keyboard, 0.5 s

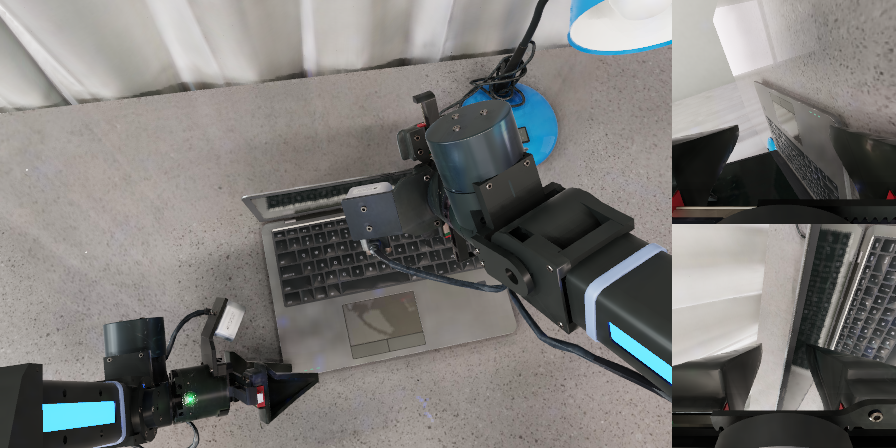R 85 553 239, -24 76 60, 27 65 -71, 41. L -49 699 26, 90 40 19, -43 89 17, 82. Camera 752, 0 96 29, 100 0 0

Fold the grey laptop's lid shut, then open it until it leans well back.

R> a13 f6 w65 i2 j1 z4
